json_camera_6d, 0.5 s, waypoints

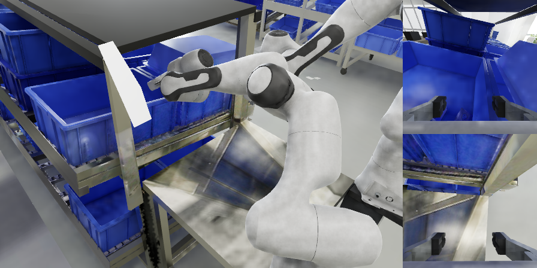R 237 -149 1225, -11 73 68, 67 -45 59, 66. L -165 -224 1213, -64 12 76, 62 -51 60, 66. Camera 843, 0 -79 -61
{"right": {"position": [0.237, -0.149, 1.225], "rotation": [-0.732, -0.520, 0.440, 0.672, -0.448, 0.589], "gripper": 0.066}, "left": {"position": [-0.165, -0.224, 1.213], "rotation": [-0.458, -0.852, -0.255, 0.617, -0.511, 0.598], "gripper": 0.066}}

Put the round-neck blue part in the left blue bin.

{"right": {"position": [0.237, -0.149, 1.226], "rotation": [-0.733, -0.519, 0.439, 0.671, -0.450, 0.589], "gripper": 0.066}, "left": {"position": [-0.086, -0.240, 1.171], "rotation": [-0.589, -0.702, -0.400, 0.613, -0.711, 0.345], "gripper": 0.066}}
